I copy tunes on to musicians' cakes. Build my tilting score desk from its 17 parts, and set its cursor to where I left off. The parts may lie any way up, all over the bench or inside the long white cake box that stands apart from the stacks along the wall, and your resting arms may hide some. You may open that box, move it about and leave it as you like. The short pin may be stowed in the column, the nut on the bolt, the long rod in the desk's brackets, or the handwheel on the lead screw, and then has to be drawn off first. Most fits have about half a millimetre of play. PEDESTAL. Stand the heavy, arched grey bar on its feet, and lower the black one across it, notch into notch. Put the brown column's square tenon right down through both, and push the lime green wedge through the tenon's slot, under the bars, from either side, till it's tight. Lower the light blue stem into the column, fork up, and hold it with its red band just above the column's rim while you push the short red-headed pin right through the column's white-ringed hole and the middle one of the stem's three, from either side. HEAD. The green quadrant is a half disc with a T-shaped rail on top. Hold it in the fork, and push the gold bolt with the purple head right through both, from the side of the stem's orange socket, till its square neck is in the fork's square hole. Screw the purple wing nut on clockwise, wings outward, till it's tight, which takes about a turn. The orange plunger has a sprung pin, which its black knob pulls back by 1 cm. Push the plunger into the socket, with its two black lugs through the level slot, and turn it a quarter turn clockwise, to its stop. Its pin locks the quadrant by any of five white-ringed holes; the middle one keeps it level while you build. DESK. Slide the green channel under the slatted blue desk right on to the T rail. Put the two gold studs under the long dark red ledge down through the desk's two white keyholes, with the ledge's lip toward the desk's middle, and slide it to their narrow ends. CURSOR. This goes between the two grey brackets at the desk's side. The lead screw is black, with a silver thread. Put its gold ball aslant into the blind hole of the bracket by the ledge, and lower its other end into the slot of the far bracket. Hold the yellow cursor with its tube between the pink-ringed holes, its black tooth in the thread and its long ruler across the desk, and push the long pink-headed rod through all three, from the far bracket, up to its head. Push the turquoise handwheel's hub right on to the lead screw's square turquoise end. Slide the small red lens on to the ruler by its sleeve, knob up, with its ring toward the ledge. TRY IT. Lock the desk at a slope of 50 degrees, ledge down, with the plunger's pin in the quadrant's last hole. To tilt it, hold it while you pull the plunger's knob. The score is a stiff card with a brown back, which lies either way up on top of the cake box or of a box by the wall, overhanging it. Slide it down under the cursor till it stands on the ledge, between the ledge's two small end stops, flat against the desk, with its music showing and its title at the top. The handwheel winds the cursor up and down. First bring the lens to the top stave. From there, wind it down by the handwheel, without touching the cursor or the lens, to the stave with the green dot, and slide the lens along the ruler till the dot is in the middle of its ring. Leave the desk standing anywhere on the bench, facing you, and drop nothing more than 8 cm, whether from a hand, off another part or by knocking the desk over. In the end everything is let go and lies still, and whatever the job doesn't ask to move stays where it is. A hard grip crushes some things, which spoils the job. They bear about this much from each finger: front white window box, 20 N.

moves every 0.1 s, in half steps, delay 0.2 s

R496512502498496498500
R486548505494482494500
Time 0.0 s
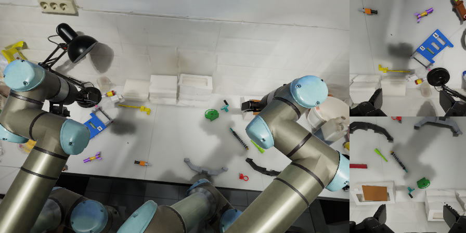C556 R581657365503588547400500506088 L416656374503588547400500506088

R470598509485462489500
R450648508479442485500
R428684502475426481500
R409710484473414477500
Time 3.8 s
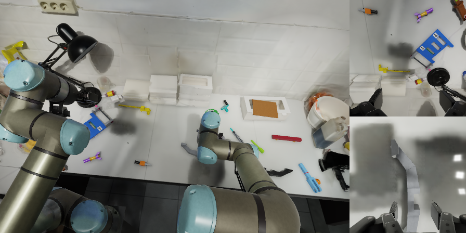C556 R540747364501600504481504402047 L416656374503588547400500506088

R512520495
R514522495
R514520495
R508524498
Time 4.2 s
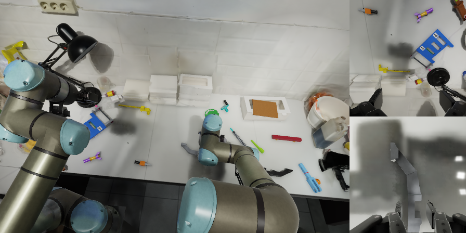C556 R542751363501600504481504402041 L416656374503588547400500506088

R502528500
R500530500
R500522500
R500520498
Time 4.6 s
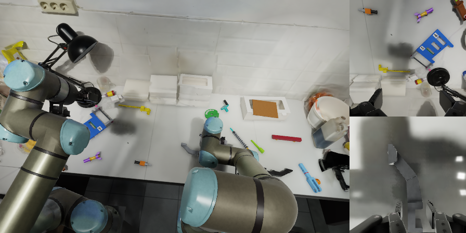C556 R543756363501600504481504402041 L416656374503588547400500506088

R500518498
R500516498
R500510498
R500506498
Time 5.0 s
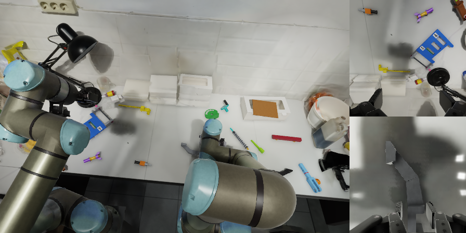C556 R543759363501600504481504402041 L416656374503588547400500506088

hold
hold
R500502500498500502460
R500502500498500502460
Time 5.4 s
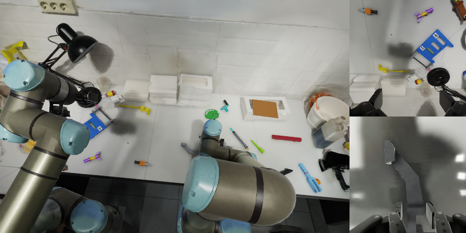C556 R543760363501600504481504402041 L416656374503588547400500506088

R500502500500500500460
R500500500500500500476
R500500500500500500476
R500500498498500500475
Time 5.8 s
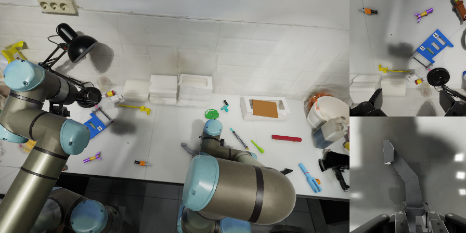C556 R543760363501600504480504402025 L416656374503588547400500506088

hold
hold
hold
hold
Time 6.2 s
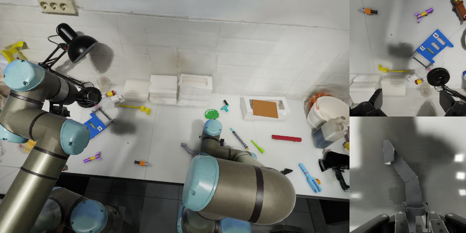C556 R543760363501600503480503402025 L416656374503588547400500506088

R500490500
R500482500
R500448502
R500422504
R500402504
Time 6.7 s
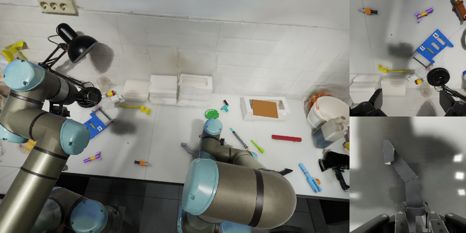C556 R543757362500600502480502402025 L416656374503588547400500506088

R500404502
R500404502
R500404504
R500438502
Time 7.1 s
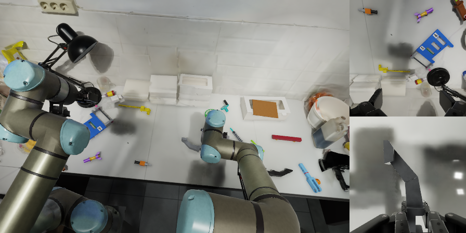C556 R543739363501600503480503402025 L416656374503588547400500506088

R500474502
hold
hold
hold
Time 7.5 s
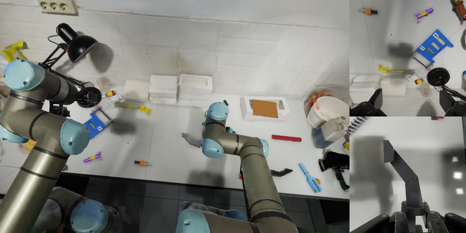C556 R543732363501600503481503402025 L416656374503588547400500506088

R496504498500502504490
R488514491493510516490
R473526481486522533490
R459532476476534547490
R447526479473546559490
R441514487469556570490
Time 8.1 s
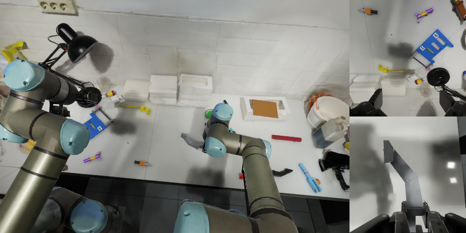C556 R539736360483599496470491405025 L416656374503588547400500506088

R444492507470566576490
R453474526472570577490
R470456546474572573490
R489448557477568567490
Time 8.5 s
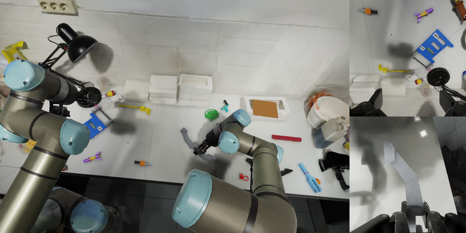C556 R529736360438579494449455427025 L416656374503588547400500506088

R505448562481560557490
R515458555486548545490
R514474535491530528490
R509488516497514512490
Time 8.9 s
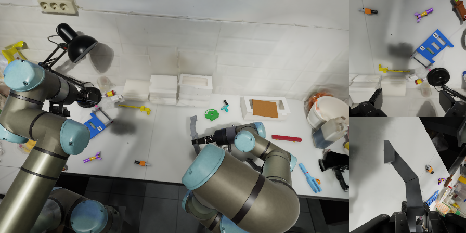C556 R528727370415551516448427455025 L416656374503588547400500506088

R502496504
hold
hold
hold
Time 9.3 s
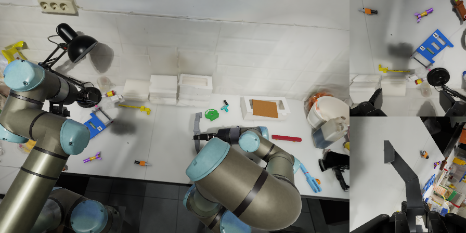C556 R529725372414546520450424460025 L416656374503588547400500506088

L517506511498502498500
L564522537494506490500
L632544570487512481500
L701572590479518473500
L753598592472520469500
